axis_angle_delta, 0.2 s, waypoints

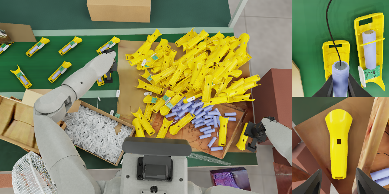R 353 -511 91, 0 0 -100, 41 91 0, 45. L 712 296 40, 9 21 -97, -18 96 19, 18. Camera 30 24 1391, 36 2 -93, 6 -100 0

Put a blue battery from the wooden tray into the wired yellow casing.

right position: 0.0 0.0 0.0; gripper: 4.6
left position: 0.2 0.0 -0.4; rotation: -0.22 0.08 0.97 0.1; gripper: 0.3
